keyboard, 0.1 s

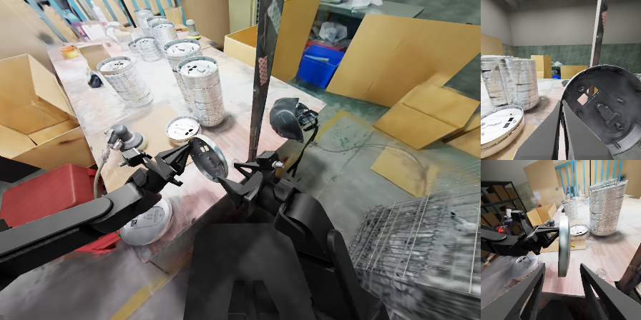R -29 291 137, -79 17 59, 61 25 75, 54. L -152 300 219, 63 -14 77, 77 0 -63, 4. Base. Camera 461, -1 86 51, 100 1 0

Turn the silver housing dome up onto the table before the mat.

R> a2 f1 w2 L> x3
